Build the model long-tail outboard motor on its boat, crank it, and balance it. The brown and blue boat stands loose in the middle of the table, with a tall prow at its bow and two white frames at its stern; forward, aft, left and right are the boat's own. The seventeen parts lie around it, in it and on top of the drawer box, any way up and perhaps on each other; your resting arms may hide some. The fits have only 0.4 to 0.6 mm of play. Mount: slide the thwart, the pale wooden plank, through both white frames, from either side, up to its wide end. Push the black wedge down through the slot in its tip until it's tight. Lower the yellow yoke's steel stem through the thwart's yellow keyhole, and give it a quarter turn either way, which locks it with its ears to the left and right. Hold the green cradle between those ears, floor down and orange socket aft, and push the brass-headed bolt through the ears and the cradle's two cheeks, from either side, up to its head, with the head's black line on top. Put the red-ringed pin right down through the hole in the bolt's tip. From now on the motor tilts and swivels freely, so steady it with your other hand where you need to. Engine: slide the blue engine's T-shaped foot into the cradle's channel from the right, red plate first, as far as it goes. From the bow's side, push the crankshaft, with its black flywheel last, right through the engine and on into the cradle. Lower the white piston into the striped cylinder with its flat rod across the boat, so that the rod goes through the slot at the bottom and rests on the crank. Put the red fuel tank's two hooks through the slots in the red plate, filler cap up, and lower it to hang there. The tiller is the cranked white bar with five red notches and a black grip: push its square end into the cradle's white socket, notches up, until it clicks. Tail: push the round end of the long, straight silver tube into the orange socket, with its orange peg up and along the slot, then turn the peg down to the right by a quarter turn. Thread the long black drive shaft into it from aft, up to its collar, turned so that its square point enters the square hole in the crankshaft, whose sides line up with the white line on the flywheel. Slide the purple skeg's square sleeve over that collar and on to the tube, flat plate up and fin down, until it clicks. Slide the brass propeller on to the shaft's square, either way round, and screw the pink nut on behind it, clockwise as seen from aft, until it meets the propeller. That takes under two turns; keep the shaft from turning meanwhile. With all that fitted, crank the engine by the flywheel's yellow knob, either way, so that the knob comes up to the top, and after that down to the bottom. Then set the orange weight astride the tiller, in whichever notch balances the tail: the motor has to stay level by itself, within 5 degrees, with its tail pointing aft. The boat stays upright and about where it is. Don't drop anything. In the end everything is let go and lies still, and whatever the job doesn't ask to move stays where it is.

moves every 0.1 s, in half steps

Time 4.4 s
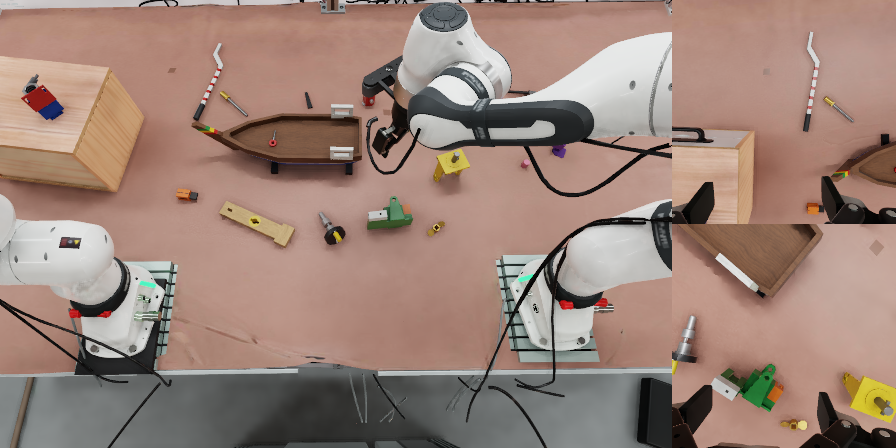C568 R533700378495600502580503559089e621586306 L373651449498600504600502494089e369587326

R437534460502494504500
R430538455504492504500
R443530466504494504500
R441532466504492504500
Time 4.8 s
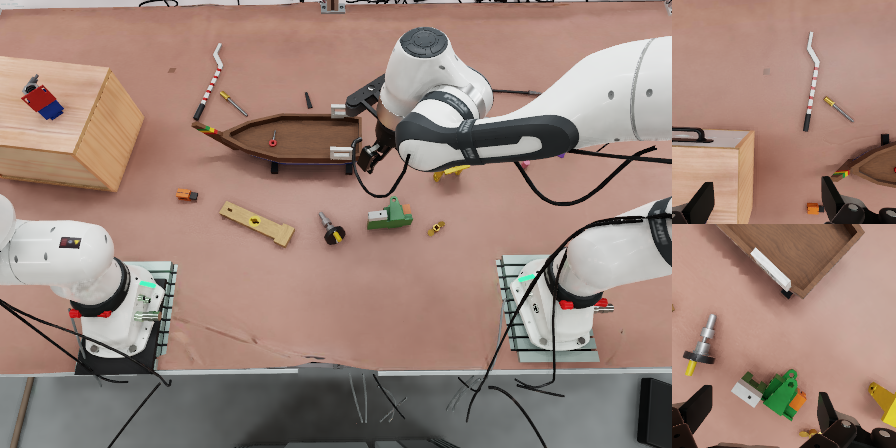C568 R524705371493600502577504563089e618586310 L373651449498600504600502494089e369587326

R437534466506492504500
R429538461506490506500
R439532468504494506500
R435534466504492506500
